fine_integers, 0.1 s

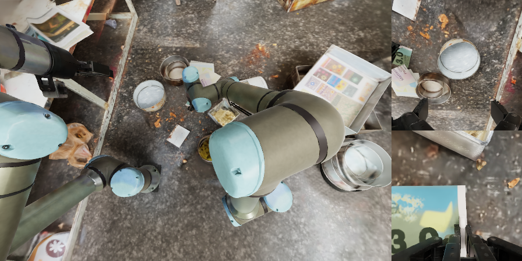R 463 62 16, -1 0 -100, -93 37 1, 9. L 373 366 428, 48 -1 -88, 1 100 -1, 88. Camera 79 -13 783, 28 7 -96, 7 -100 -5
46308,6207,1565,17625,-25895,-109,872,37281,36648,42785,89,26371,-134,8760

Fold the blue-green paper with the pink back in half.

46007,6389,3173,17200,-25278,-1728,36,37282,36649,42787,88,26371,-133,8760
